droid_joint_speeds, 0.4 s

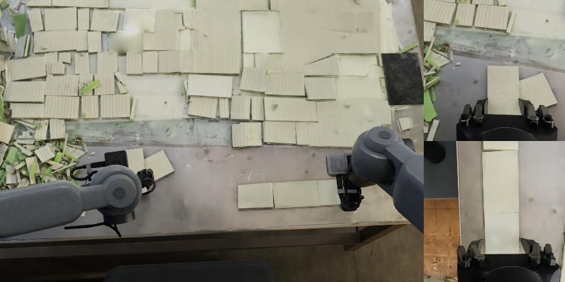R joints 42 15 -101 105 12 -27 -59, 375 -380 11, -1 1 -100, 100 0 -1, 71. L joints -12 -50 72 -112 -135 2 -74, 433 104 19, 38 4 -93, 12 -99 1, 56. Camera 99 -66 1251, 32 -1 -95, -5 -100 0

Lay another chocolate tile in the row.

[0.03, -0.02, 0.01, 0.02, -0.02, -0.01, -0.04, 0.19, -0.07, 0.02, -0.02, -0.06, -0.05, 0.09, -0.03, 0.50]
